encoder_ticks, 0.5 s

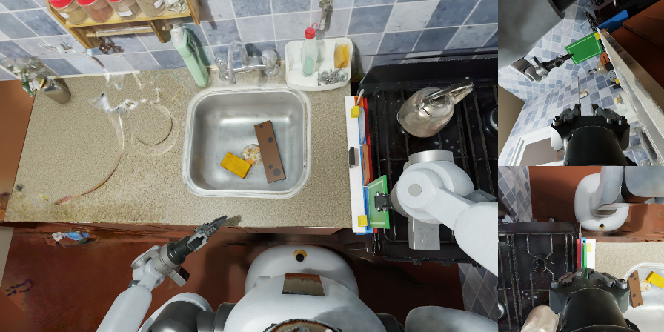R joints -69 -65 49 136 18 37 -39, 261 -199 589, 7 -1 -100, 0 100 -1, 6. L joints 134 -44 -48 -109 92 -12 -72, 225 216 518, 52 -81 26, 50 5 -87, 22. Camera 148 7 1363, 26 16 -95, 3 -99 -16
1265,1312,2610,3599,2249,2466,1606,6,3577,1548,1500,811,3090,1916,1226,22

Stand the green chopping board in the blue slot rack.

1225,1343,2627,3611,2233,2426,1588,0,3577,1548,1500,811,3090,1916,1226,22
